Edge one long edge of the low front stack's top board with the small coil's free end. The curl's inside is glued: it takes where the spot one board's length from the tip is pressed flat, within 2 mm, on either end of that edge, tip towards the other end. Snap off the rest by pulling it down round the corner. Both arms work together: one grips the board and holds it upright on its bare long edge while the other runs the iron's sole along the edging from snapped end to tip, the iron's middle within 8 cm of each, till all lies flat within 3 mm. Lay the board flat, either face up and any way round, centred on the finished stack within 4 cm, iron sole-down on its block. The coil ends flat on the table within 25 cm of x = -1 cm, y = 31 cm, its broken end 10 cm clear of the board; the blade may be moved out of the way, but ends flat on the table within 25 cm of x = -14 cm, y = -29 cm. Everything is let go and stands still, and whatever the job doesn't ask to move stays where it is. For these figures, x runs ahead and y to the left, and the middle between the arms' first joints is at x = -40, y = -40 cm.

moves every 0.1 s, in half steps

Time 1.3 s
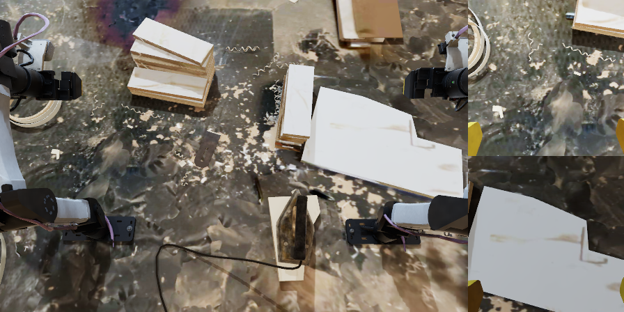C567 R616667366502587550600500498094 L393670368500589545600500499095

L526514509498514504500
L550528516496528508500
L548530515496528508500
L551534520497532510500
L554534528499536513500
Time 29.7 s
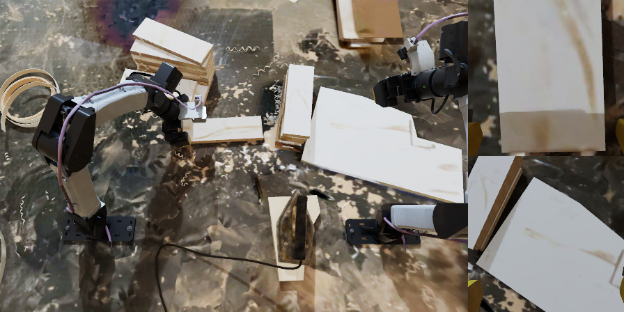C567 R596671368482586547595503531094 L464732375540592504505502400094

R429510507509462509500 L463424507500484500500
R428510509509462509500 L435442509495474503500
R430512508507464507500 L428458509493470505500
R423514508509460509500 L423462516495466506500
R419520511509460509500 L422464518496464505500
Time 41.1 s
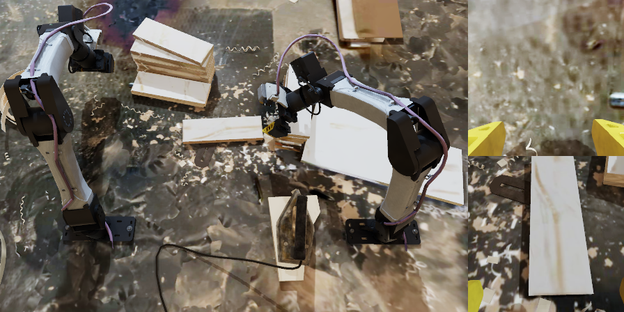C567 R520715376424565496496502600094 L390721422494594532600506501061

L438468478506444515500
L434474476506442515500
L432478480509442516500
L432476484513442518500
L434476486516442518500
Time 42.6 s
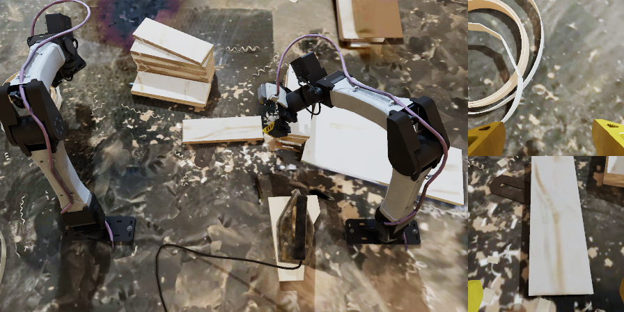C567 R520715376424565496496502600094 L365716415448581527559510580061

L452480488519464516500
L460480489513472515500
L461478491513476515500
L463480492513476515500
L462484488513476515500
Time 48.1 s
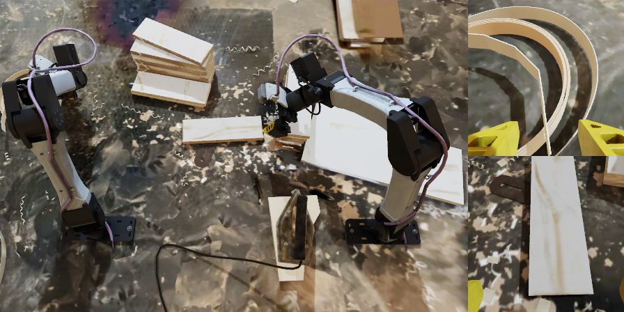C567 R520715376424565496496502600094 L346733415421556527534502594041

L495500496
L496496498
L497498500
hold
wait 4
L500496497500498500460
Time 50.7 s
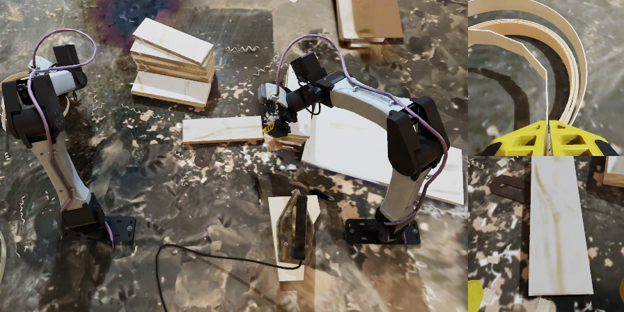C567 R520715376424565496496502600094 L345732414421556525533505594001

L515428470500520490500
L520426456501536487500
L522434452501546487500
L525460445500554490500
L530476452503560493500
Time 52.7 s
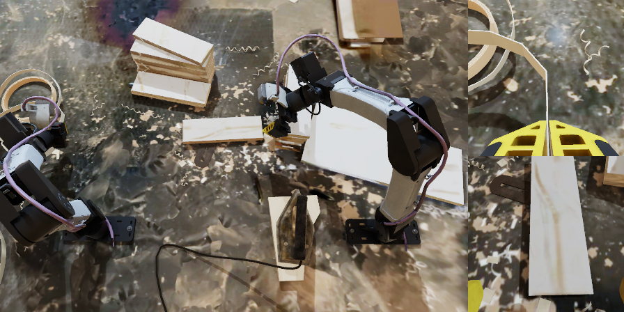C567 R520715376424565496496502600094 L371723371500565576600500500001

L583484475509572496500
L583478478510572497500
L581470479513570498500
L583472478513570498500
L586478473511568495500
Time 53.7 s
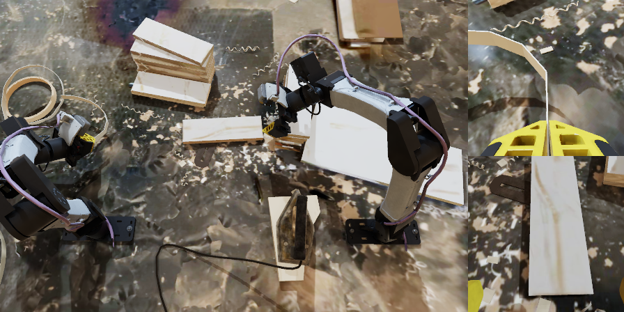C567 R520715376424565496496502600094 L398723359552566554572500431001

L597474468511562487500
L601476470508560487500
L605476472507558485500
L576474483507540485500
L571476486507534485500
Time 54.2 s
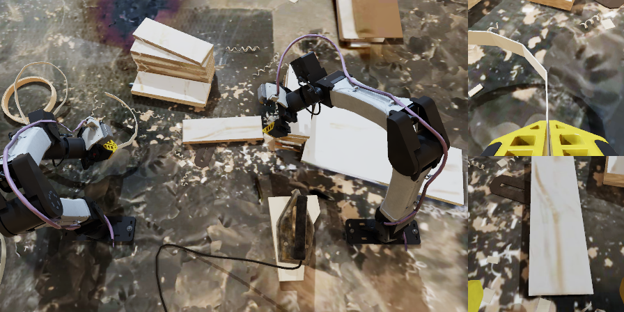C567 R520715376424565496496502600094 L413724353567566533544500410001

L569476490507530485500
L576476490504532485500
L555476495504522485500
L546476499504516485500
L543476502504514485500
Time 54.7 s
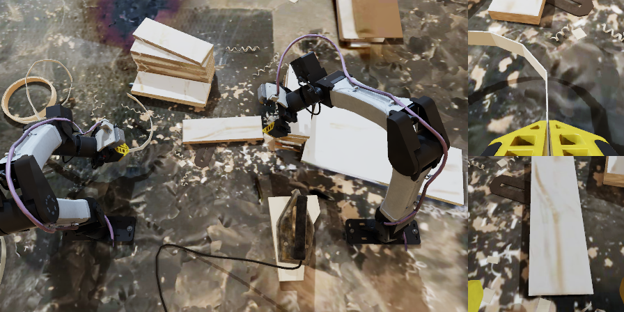C567 R520715376424565496496502600094 L423723351572566520527501404001

L544478500504514485500
L541478503501512484500
L537478503501510484500
L534478503501508484500
L532476504501508484500
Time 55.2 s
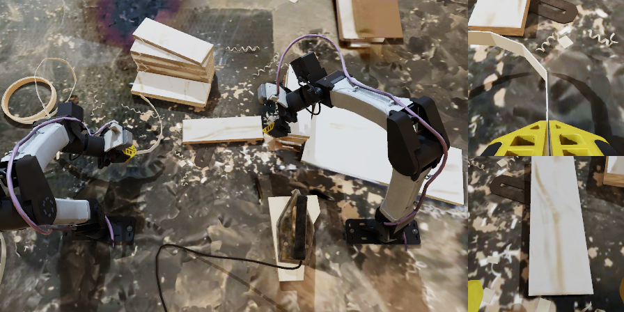C567 R520715376424565496496502600094 L428724349574566514518501402001

L532476504501508484500
L532476504501508484500
L526476506501504484500
L520474508501502484500
L517474510501500484500
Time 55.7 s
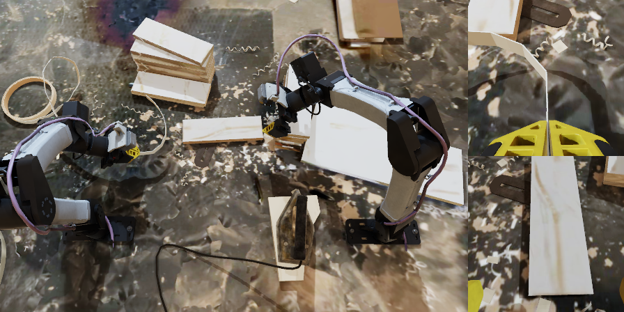C567 R520715376424565496496502600094 L430724349574566511514501401001

L516474508501500484500
L516474508501500484500
L516474508501500484500
L516474508501500484500
L516474508501500484500
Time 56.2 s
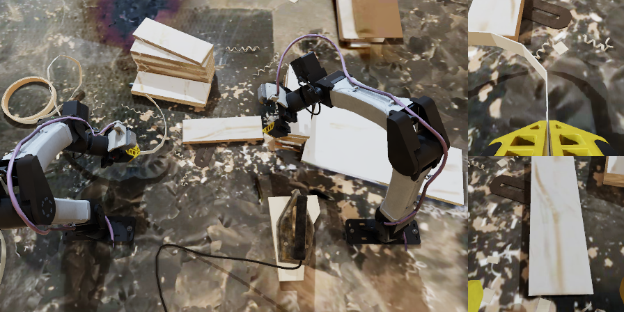C567 R520715376424565496496502600094 L431723349575565512514501401001

L515478507500500486500
L513484501499500488500
L510490497497500492500
L507494495
L505496497
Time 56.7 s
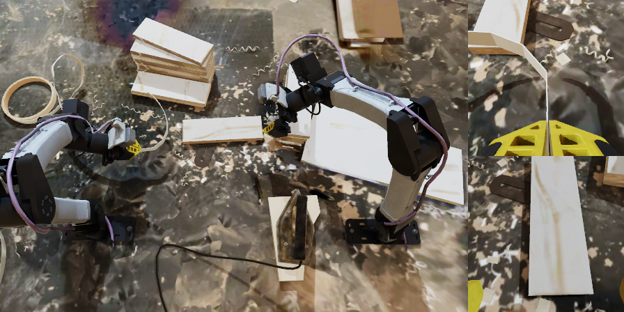C567 R520715376424565496496502600094 L432721350578562512514501401001

L503496498
L503496498
L503496498
L503496498
L502496496
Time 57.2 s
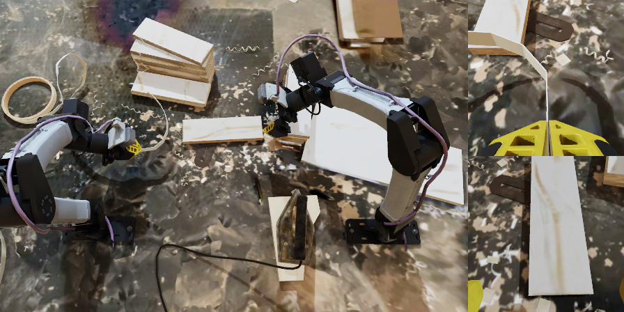C567 R520715376424565496496502600094 L432721350578562512515501401001

L502496496
L502498496
hold
hold
hold
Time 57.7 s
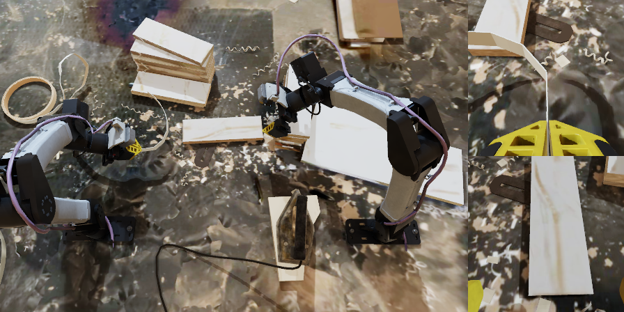C567 R520715376424565496496502600094 L432721350578561512515501401001

hold
hold
hold
hold
hold
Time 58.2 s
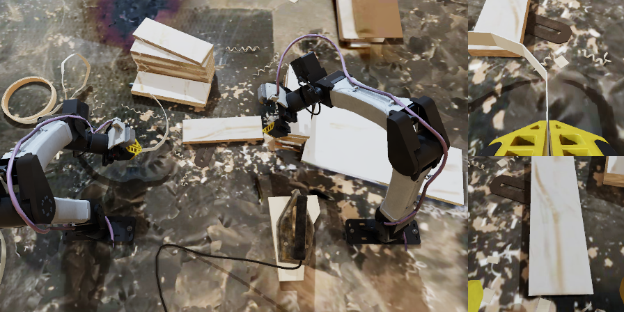C567 R520715376424565496496502600094 L432721350578561512515500401001

hold
hold
hold
hold
hold
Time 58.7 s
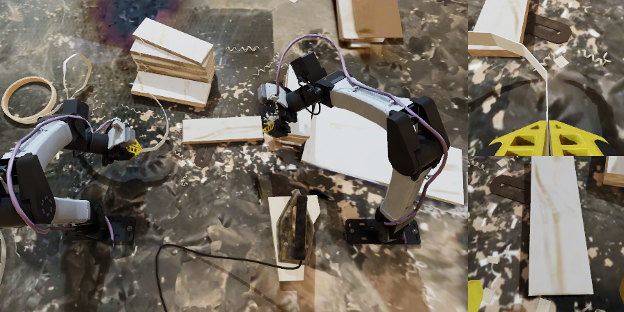C567 R520715376424565496496502600094 L432721350578561511515500401001

hold
hold
hold
hold
hold
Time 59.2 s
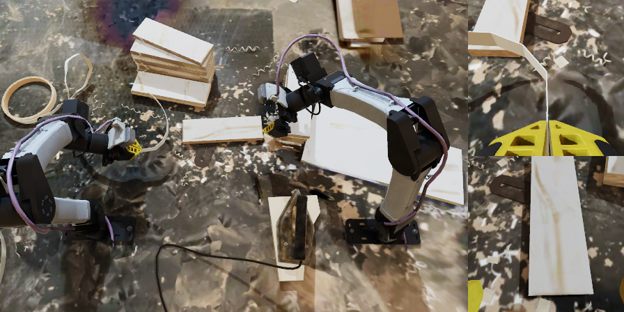C567 R520715376424565496496502600094 L432721350578561511515500401001

hold
hold
hold
hold
hold
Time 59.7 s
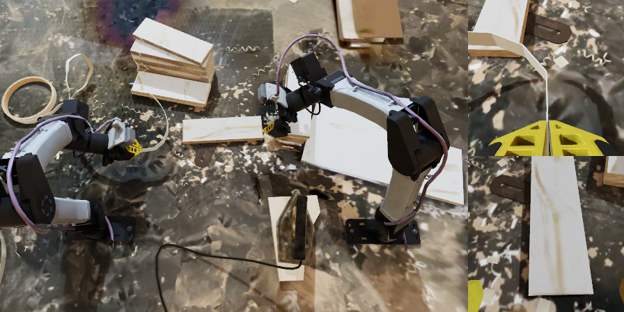C567 R520715376424565496496502600094 L432721350578561511515500401001

hold
hold
hold
hold
hold
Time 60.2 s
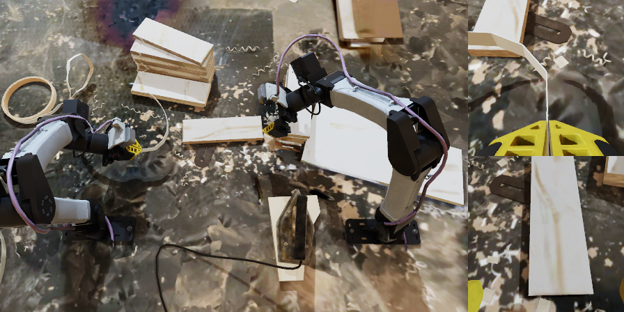C567 R520715376424565496496502600094 L432721350578561511514500401001

hold
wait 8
L528502488501514502500
L555504478501526502500
L560504477501528502500
L561506479502528503500
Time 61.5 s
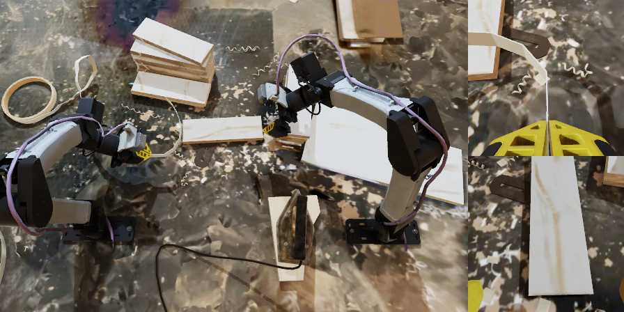C567 R520715376424565496496502600094 L441721345579561500500500400001

L564508479502530503500
L560508484501526504500
L561510486501528504500
L565510491501528504500
L557510494502524503500
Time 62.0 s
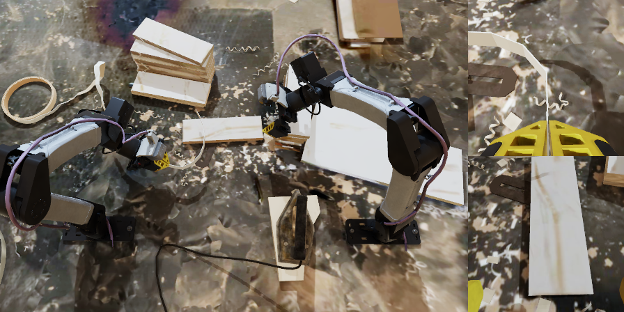C567 R520715376424565496496502600094 L454722338577561480477497403001

L560514492501528502500
L565514488498530501500
L556512492498526501500
L561512489499528498500
L561510486498528497500
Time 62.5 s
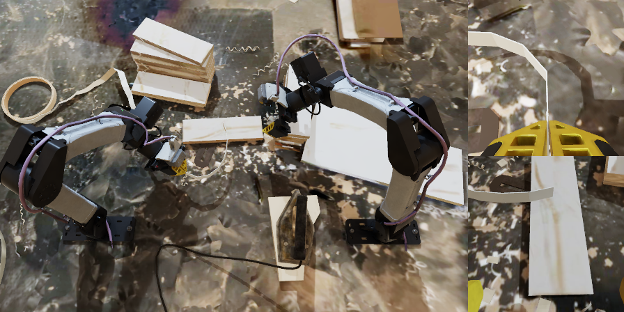C567 R520715376424565496496502600094 L466724333570561463458494410001

L557510487497526495500
L551516489497524495500
L540520494497520495500
L535522497497518495500
L529522496497516495500
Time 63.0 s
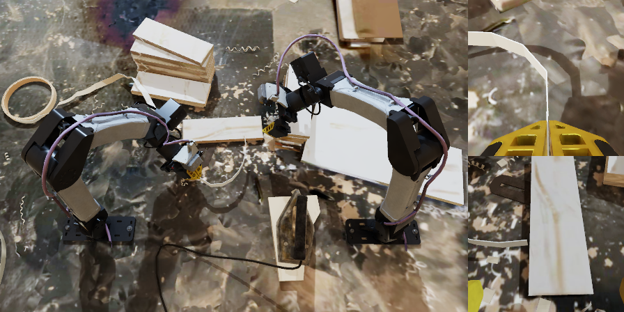C567 R520715376424565496496502600094 L474727331565559451446491417001

L517520500498510497500
L508520504499506496500
L505520507
L504522509
L504526512
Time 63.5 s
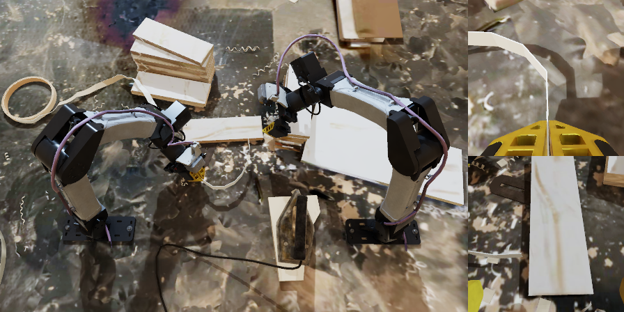C567 R520715376424565496496502600094 L476730330563558448442490419001

L503524510500502497500
L501520509
L501514509
L501510509
L503510508
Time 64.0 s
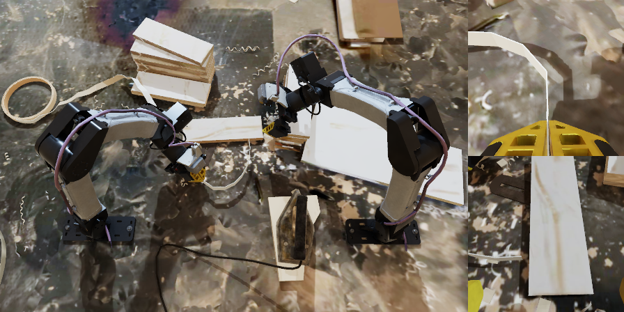C567 R520715376424565496496502600094 L476731330563557447441490420001

L501510509
L501510509
L501510509
L501510509
L501510509
L501508509
L502506506
L501502504
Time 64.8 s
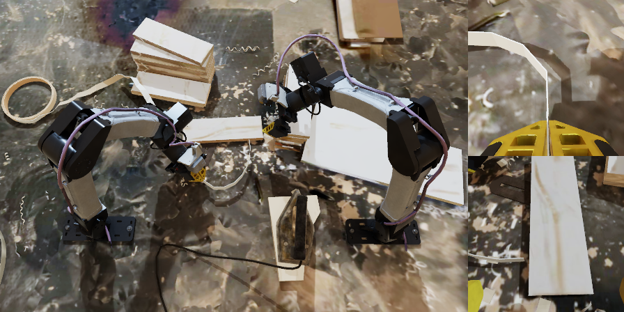C567 R520715376424565496496502600094 L476732331563557447441490420001

hold
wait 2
L498502514498498501500
L495504523496496505500
L485504530496490505500
L475502527496486508500
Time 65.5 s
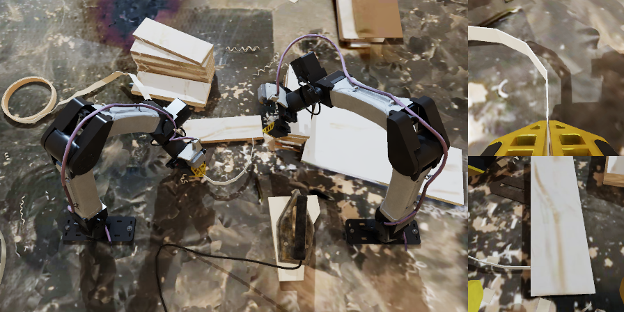C567 R520715376424565496496502600094 L476733335565557449444490418001

L461500525497480510500
L455500522498474511500
L448500520498470514500
L450496523500468514500
L456498531505466514500
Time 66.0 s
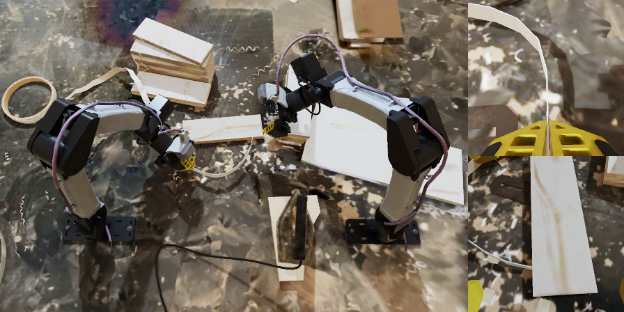C567 R520715376424565496496502600094 L468732341571558459459486410001

L457502536506466513500
R471506501500500503500 L461506538509466513500
R441510500497500507500 L465508540511466512500
R437510501500500507500 L475508530510474510500
R426510506500500510500 L479508532511474509500
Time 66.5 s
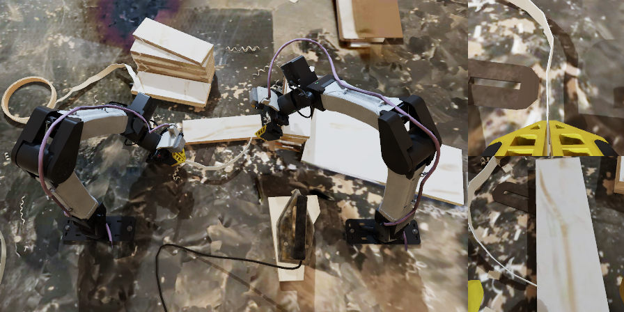C567 R513718374423564493494503600094 L462733347575561475478487403001

R422504514501504512500 L478508535511472509500
R432498519503504510500 L482506530511476509500
R426500516503504510500 L482504533511476509500
R420502515503504510500 L485504535512476506500
R431502517503506510500 L485504530510480507500
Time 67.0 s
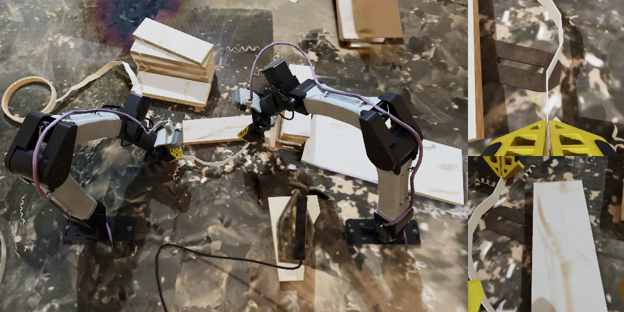C567 R500720374420560492493503600094 L459734351576564486490491401001

R424504514503506510500 L486504529511484505500
R422506514503506510500 L489504533511488505500
R431500520504506512500 L488504528511490505500
R428502517504504512500 L489506525511490505500
R433502516503506510500 L489508525508492504500
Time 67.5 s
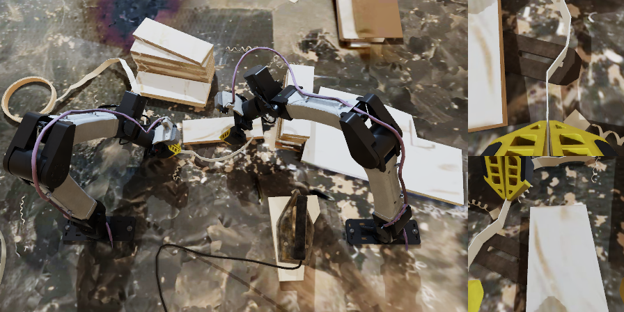C567 R487722374417556492493503600094 L458734355577564493495495400001

R431500517503506510500 L489510525508492504500
R450498513503504508500 L489510520506494505500
R458498513503504508500 L493508515506496505500
R463498514503504508500 L495506511505496504500
R462498515503504508500 L495506511505496504500
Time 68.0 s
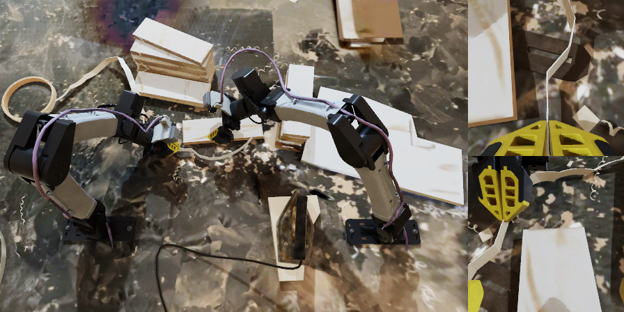C567 R479723375415553493493503600094 L457735357577564495497496400001

R464502511502504506500 L495506511503496505500
R467502509502504506500 L496506508503496505500
R471500511502504506500 L496506508503496505500
R472500512503504505500 L496506508503496505500
R472498512503504505500 L496506508503496505500
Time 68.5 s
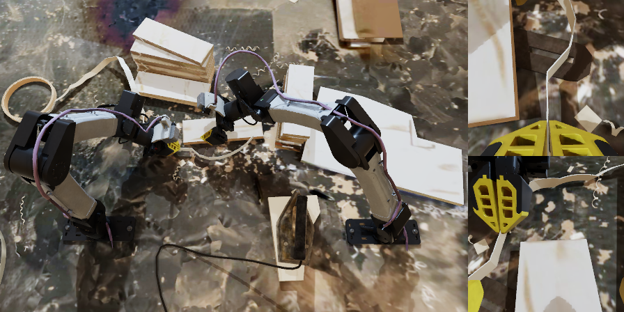C567 R474724375415552493493503600094 L457735357577563495497496400001

R474498511503504505500 L496506508503496505500
R480498509 L495506506503496505500
R485500510 L496506505502496506500
R490498510 L497504502
R490498510 L497504500
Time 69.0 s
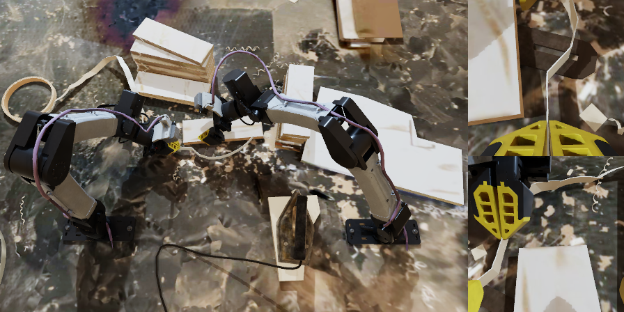C567 R472724375414551493494503600094 L457735358576564497498498400001

R490498510
R490498510
R490498510
R491498509
R493500507
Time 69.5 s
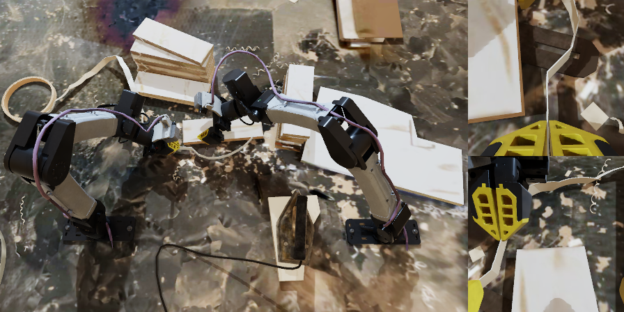C567 R472724375414551494494503600094 L457736359576565497499497400001

R493500507
R495500506
R495500503
R495498503
R495498503
R495498503
R495498503
R497498502
R497500502
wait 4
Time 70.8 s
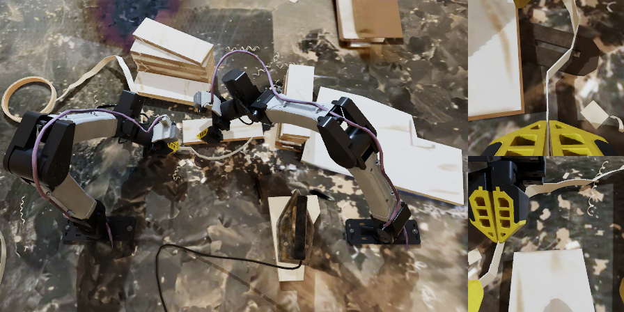C567 R471724376414550495495502600094 L456736358575566498499497400001

hold
hold
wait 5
R484504499486498500500 L503502500499496498500
R466508497473496500500 L504504499498490497500
R455514492459494497500 L506506501498484497500
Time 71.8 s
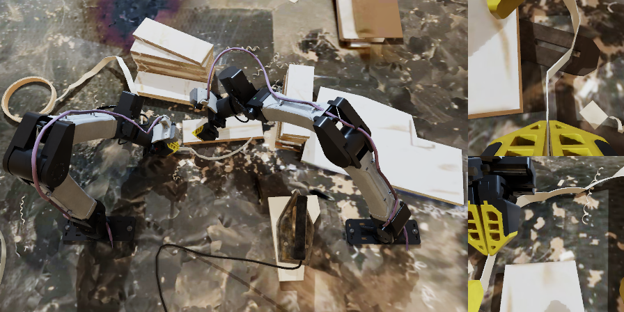C567 R467723378412548494496505600094 L456736358576565499502497400001

R456522480449492494500 L508508501498480497500
R468534472451490493500 L507506507499484498500
R478540469455490492500 L504506509500488500500
R491544470467492492500 L504504512500494500500
R499542474477494495500 L503504510
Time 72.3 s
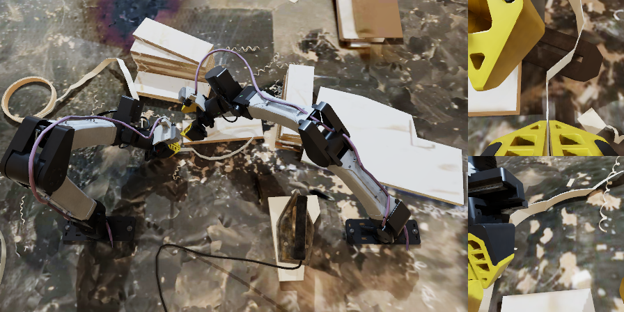C567 R459729377413547482494525597094 L457736357577564503508495400001

R504526478485494496500 L503504508
R503518483489494498500 L502504506
R502520486492494499500 L500504507
R501524487493496500500 L500504507
R503520483494496499500 L501504512
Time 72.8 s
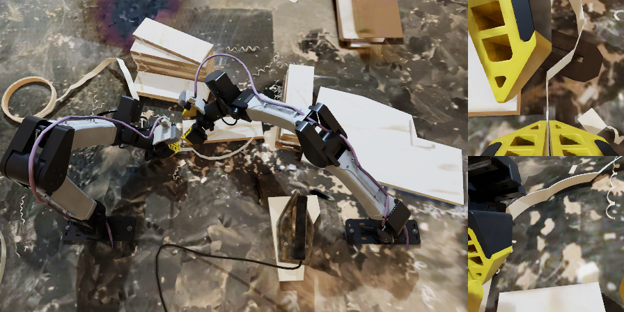C567 R459733376414547481494529596094 L457736357577564503508495400001

R502510479496496501500 L500504514
R505508477496496501500 L501504519
R507508475494496499500 L502504520
R506496481 L502504520
R507492483 L499504520
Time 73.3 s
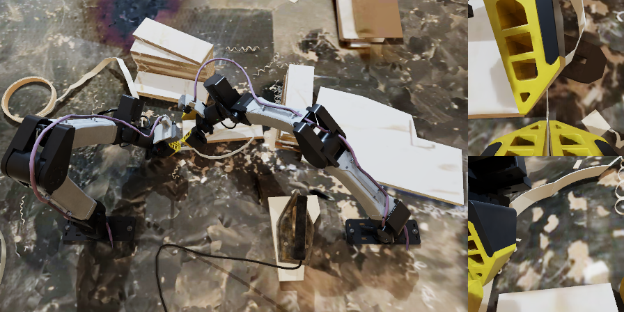C567 R459735375414546480493529596094 L458736358577564503508495400001

R508492484494496499500 L500506517
R508492484494496499500 L499506516
R508492484494496499500 L499506513
R510492486496496498500 L499506513
R510492486496496498500 L498506511
R510492486496496498500 L499506513
R508492484494496499500 L498506511
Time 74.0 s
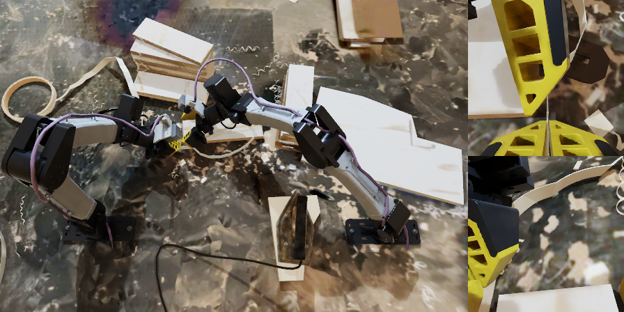C567 R458735375414546480493529596094 L458736359577564503508495400001

R510492483496496498500 L501506512
R510492486495496496500 L500506510
R510492486495496496500 L499504513
R510492486495496496500 L500504510
R510492486493498497500 L499504513
R510492486493498497500 L500506510
R510492486495496496500 L500506510
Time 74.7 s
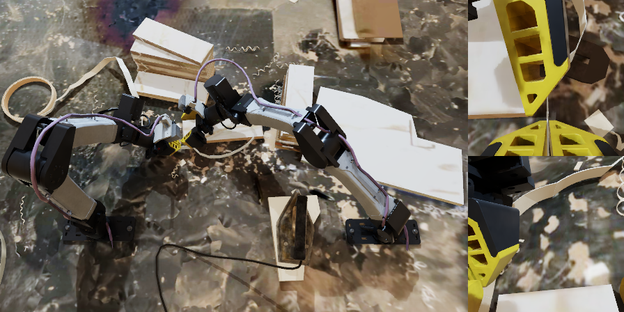C567 R458735375413546480493528596094 L458736359577564503508495400001

R510492486495496496500 L500506510
R510492486495496496500 L498506511
R510492486492496496500 L498506511
R510492486492498496500 L500504510
R510492486493498497500 L500502510
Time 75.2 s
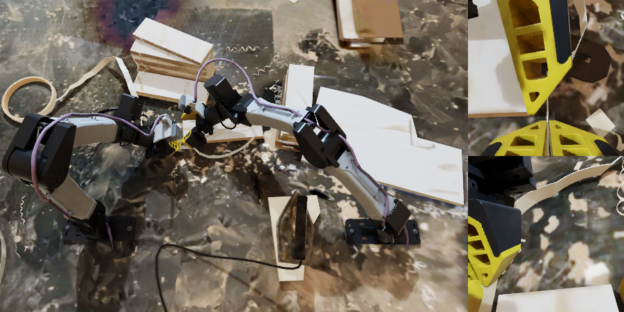C567 R458735375413546480493528596094 L457737359577564503508495400001

R510492486495496496500 L501502509
R510492486495496496500 L501502509
R510492486494496495500 L500502507
R510492486492498496500 L501502509
R510492486492498496500 L500502507
R510492486494496495500 L500502507
R510492486494496495500 L500502507
R510492486492496496500 L500504507
R510492486492498496500 L501502509
R510492483497498495500 L500502507
R512492482499498496500 L500502507
R513494481502498496500 L499502506
R512494482505498497500 L500502507
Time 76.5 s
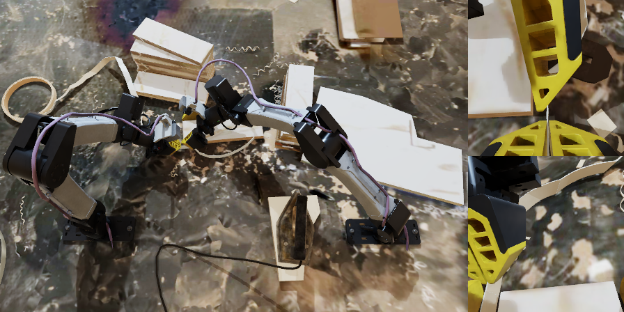C567 R459735374413546480493528596094 L458737360577564503508495400001

R510494486 L499502506
R506492488 L500502507
R507492490 L499502506
R507492490 L499502506
R507492490 L499502506
R507492490 L499502506
R507492490 L499502506
R507492490 L499502506
